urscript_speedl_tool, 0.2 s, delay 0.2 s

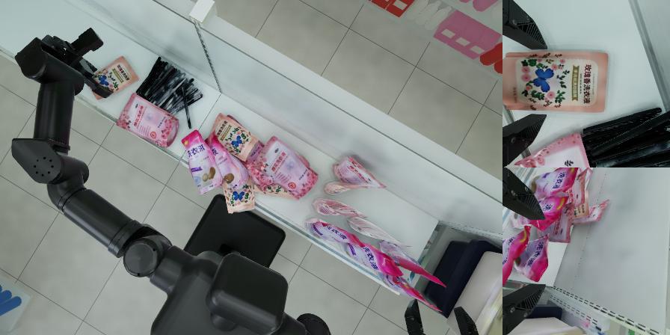R 462 725 -274, 15 57 81, 99 -3 -16, 103. L -528 977 378, 12 99 2, 60 -6 -80, 103. Camera 989, 0 100 8, 100 0 0

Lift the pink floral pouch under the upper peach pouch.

speedl(in_tool([0.000, 0.000, 0.000, 0.00, 0.00, 0.00]), a=5) # right
rq_move(0) # right
speedl(in_tool([0.001, 0.003, -0.024, 0.01, 0.01, 0.00]), a=5) # left
rq_move(0) # left
